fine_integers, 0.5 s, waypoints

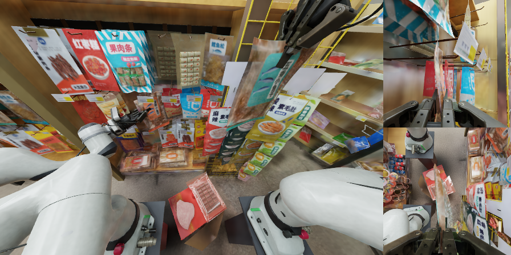R 214 -152 1162, -1 17 -99, 100 4 0, 4. L 504 294 832, 48 -83 29, -87 -48 7, 10. Camera -61 72 1217, 72 -6 -70, -5 -100 3
21381,-15193,116180,-20838,-21728,-1751,418,50415,29352,83200,13184,-7007,16975,1018

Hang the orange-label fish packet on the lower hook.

21373,-15195,116177,-20832,-21722,-1752,14,49139,29268,83807,12717,-6789,14662,938
